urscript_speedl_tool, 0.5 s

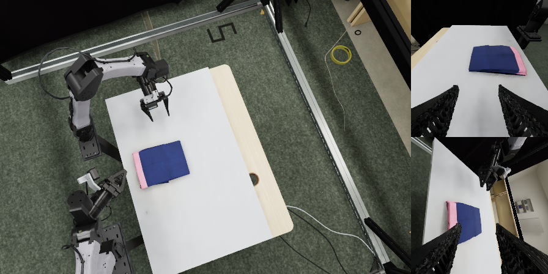R -308 1051 121, 44 39 81, 58 -81 7, 60. L -184 1119 366, 33 49 -81, -93 1 -37, 68. Camera 1218, 0 97 24, 100 0 0

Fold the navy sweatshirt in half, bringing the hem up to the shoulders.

speedl(in_tool([-0.088, 0.077, -0.047, -0.02, -0.29, 0.56]), a=5) # right
rq_move(1) # right
speedl(in_tool([0.039, 0.025, -0.078, 0.49, -0.19, -0.51]), a=5) # left
rq_move(0) # left
